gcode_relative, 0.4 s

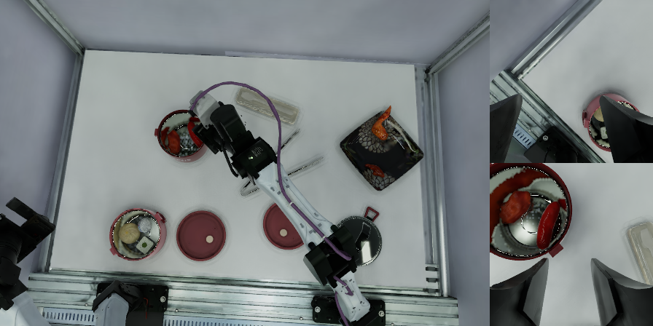R 469 99 151, 53 56 -64, 77 -64 7, 50. L 170 488 256, 44 46 -77, 72 -69 0, 90. Camera 197 -1 1009, 21 1 -98, 6 -100 0

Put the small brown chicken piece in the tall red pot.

T1 G91 G1 X-7.0 Y-58.1 Z-6.5 A-3.7 B2.5 C2.0 S50.7
T2 G91 G1 X0.0 Y0.0 Z0.0 A0.0 B0.0 C0.0 S90.4
